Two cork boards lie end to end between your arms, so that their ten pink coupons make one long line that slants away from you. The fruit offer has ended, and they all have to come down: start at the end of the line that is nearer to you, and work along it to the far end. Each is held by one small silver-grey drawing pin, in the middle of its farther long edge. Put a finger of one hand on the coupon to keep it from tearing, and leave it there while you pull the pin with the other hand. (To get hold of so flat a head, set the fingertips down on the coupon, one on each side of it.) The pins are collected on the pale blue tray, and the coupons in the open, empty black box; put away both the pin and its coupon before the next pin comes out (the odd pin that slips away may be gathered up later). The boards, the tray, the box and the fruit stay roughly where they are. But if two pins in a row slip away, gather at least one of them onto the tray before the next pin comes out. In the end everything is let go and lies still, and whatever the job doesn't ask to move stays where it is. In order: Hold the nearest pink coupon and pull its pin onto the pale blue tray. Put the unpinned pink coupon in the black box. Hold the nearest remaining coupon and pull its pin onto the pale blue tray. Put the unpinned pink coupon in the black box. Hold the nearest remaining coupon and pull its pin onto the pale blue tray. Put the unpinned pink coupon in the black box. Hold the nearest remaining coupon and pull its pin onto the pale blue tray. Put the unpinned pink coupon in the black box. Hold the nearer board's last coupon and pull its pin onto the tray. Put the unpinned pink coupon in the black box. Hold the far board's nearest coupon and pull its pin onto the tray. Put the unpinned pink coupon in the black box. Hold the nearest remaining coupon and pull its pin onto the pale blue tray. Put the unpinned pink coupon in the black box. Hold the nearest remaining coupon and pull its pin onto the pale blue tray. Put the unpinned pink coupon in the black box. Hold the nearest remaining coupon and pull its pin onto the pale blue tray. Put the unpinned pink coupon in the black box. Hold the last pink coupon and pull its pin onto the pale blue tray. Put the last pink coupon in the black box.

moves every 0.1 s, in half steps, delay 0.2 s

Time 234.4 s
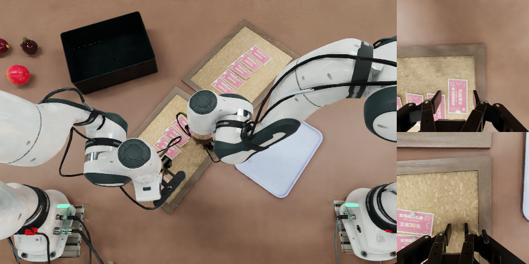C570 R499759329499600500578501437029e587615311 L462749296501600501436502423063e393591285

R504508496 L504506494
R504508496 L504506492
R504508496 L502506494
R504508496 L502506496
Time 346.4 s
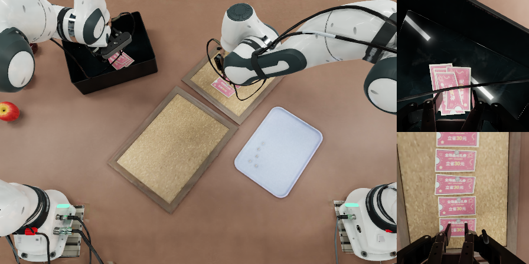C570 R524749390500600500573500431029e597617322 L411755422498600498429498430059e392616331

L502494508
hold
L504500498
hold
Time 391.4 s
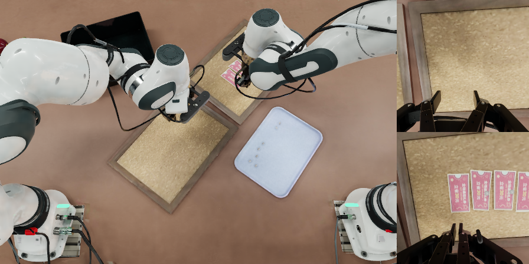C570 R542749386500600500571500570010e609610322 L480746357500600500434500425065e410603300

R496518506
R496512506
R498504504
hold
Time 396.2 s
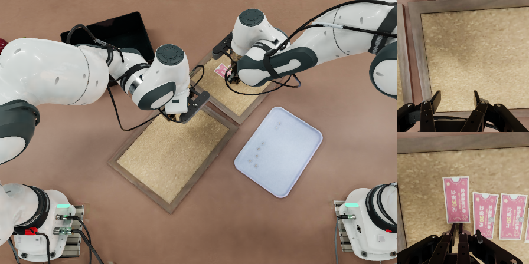C570 R534758394499600500569500573010e603621330 L480746357500600500434500425065e410603300

R482452512498500498540
R466450524498500498540
R450450536498500498540
R438464546498500500529
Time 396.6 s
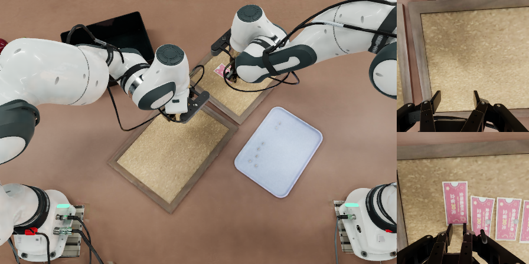C570 R532756397500600501569499573030e603621330 L480746357500600500434500425065e410603300

R430482554496500502516
R434498552
R442506550
R454506538
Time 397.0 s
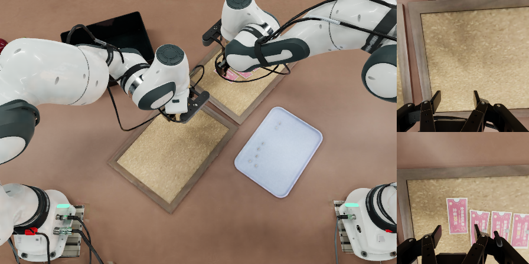C570 R524749404501600502568498573065e599625331 L480746357500600500434500425065e410603300

R466502528
R478496516
R486492506
R492488502
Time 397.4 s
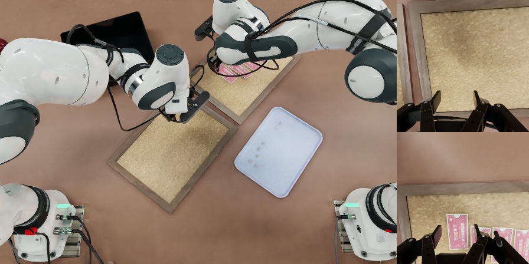C570 R519752409500600501568499573065e596632334 L480746357500600500434500425065e410603300

R496486498
R496486498
R498488498
R496490496
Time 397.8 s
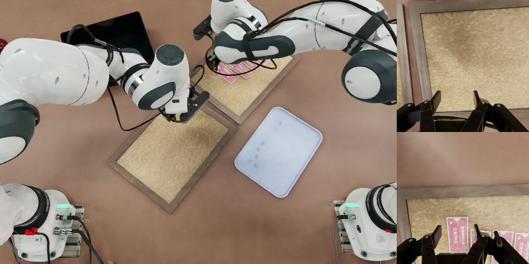C570 R518752410500600501568499573065e596633334 L480746357500600500434500425065e410603300

R496492496
R496496494
R498498494
R500498496
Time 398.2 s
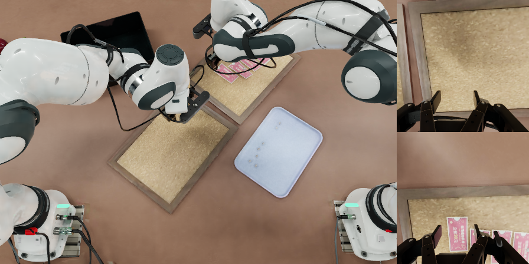C570 R518750410500600500568499573065e596633334 L480746357500600500434500425065e410603300

hold
hold
hold
R502514498
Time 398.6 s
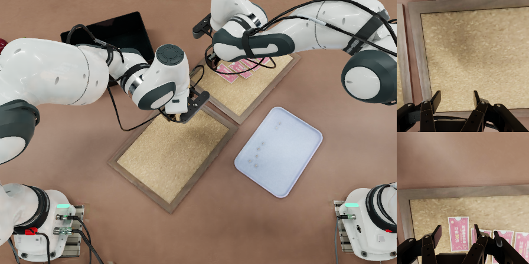C570 R518750410500600500568500573065e595633334 L480746357500600500434500425065e410603300

R502530496
R502542496500498500500
R502552496
R500550500
R498542504
R496530506
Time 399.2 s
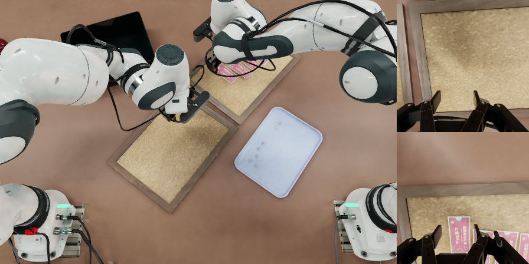C570 R518755408501600498568501573065e595635335 L480746357500600500434500425065e410603300

R496520508
R496514510506498500500
R496512512506498500500
R496512512506498500500
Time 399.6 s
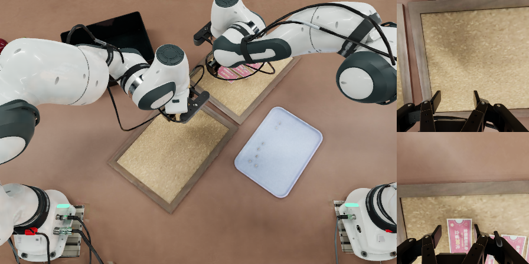C570 R518758407500600497568502573065e595637335 L480746357500600500434500425065e410603300

R496512512
R496512512
R496512512
R498512510
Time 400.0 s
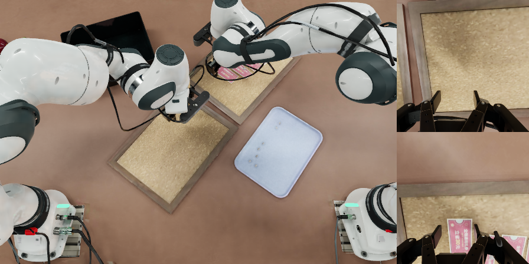C570 R518759407501600498568501573065e594637335 L480746357500600500434500425065e410603300

R500510508
R500504506
R500500506
hold
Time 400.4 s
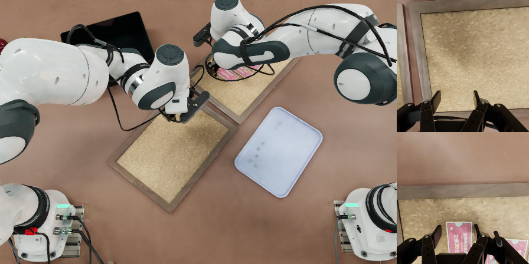C570 R518760408500600499568501574065e594638335 L480746357500600500434500425065e410603300

hold
R500498500500502500460
R500496500500502500460
R500498498500502500460
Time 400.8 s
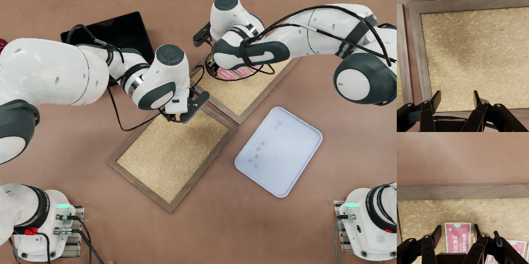C570 R518760409500600500567500574065e594638335 L480746357500600500434500425065e410603300

R508498492498502498460
R508498494498502498460
R508498494498502498460
R508498494
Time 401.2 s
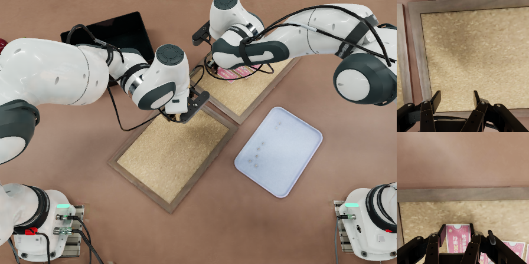C570 R517759409500600501567500574049e594638335 L480746357500600500434500425065e410603300

R508498494
R508498494
R508498494
R508498492
R508498492
R508498494
R506498494
R506498494
R504498494
R504498496
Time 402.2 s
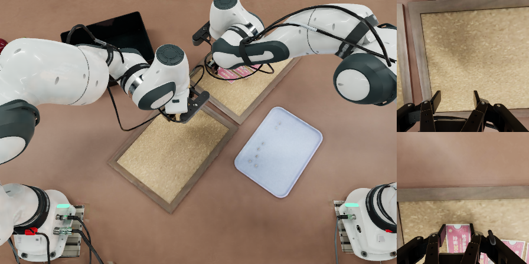C570 R517759409500600500567500574049e594638335 L480746357500600500434500425065e410603300

R502498496
R502498496
R502498496
R502498496
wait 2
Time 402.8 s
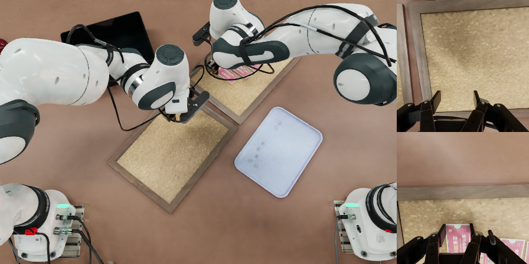C570 R518759409501600500568500574049e594638335 L480746357500600500434500425065e410603300

hold
hold
R496498502
R496498504
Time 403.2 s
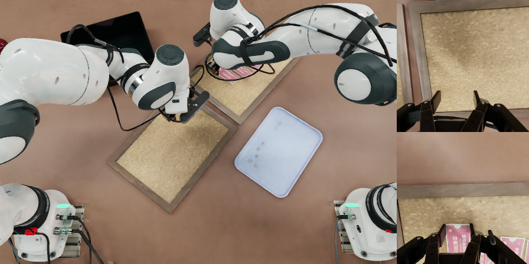C570 R518759408501600499567500574049e594637335 L480746357500600500434500425065e410603300

R496490502
R498480500
R498470500
R498460500
R490458486
R484460472
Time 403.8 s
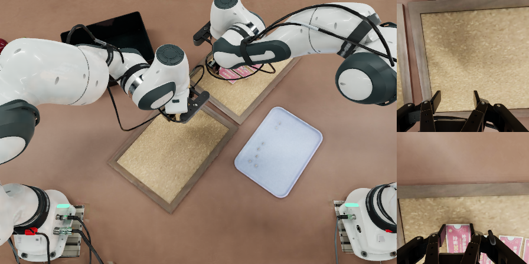C570 R518757409501600500567499574049e594636335 L480746357500600500434500425065e410603300

R470468444
R456474422
R456496422
R458514432
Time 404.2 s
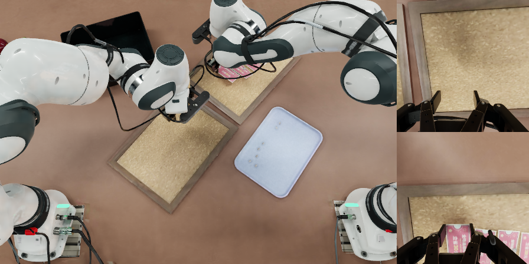C570 R517753406501600501568499574049e595632333 L480746357500600500434500425065e410603300

R470522456
R480524478
R488518494
R488516504
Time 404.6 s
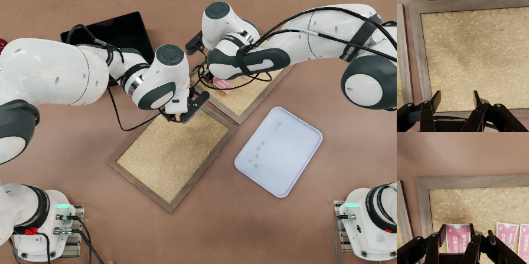C570 R512755395502600499568499574049e593630330 L480746357500600500434500425065e410603300

R488514508
R486512508
R484512508502500504514
R484512508502500504515
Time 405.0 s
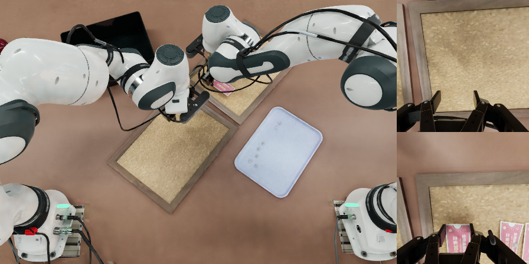C570 R513756394502600499568500574049e592630330 L480746357500600500434500425065e410603300

R484510508502500504515
R484510508502500504510
R484500510
R484490510
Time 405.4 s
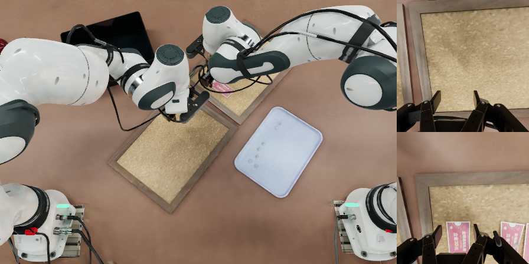C570 R512757394501600499568500574063e592630330 L480746357500600500434500425065e410603300

R486476508
R488460508
R496458512500500502466
R506458514500500500466
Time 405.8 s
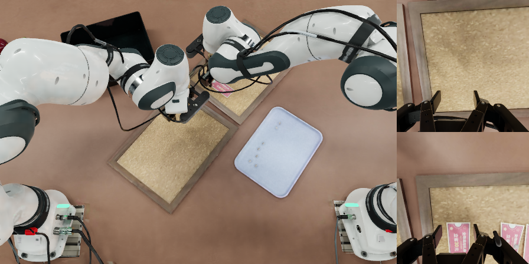C570 R512756395501600500568500574063e593630330 L480746357500600500434500425065e410603300

R532460524498508500467 L514500514
R554462536496516500483 L528500528
R580464550496536500500 L554502556
R598468558496552500500 L578506580
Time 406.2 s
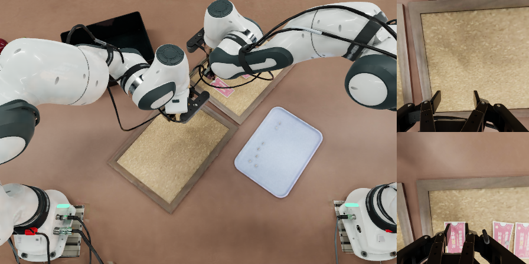C570 R513751398500600501569499572030e594628330 L480746357500600500434500425065e410603300

R606472560498572500500 L592512596
R606476558498584500500 L602520604
R602478556498594500500 L604526604
R598480558498600502500 L606528604
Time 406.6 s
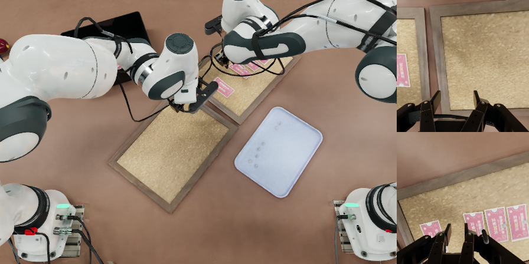C570 R528748409501600501587499550029e599625331 L488744366501600501434501425065e414607303

R592482558498604502500 L606528602496502502500
R588482556500606502500 L606528600
R578488550500602502500 L596532592
R566492544500598502500 L588536582
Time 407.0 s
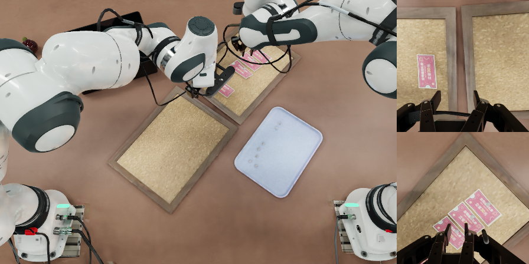C570 R545746419501600500600499498029e603623331 L501744380501600501434501425065e422618310

R546502534500586504500 L568536562
R532508528500576504500 L552534546
R514512518500556502500 L534526528
R502514512500540502500 L522518518
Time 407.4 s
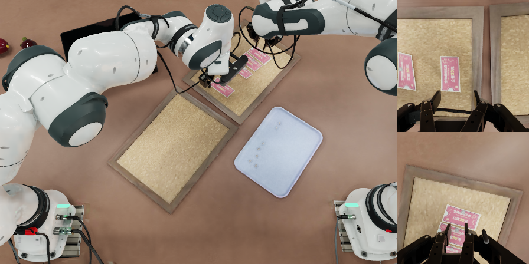C570 R558746426501600500586499449029e605622332 L512747390500600500433501426065e428631316

R490514508500524502500 L514512510
R482512506500512502500 L510508506
R480512506 L508508504
R480512506 L506510504
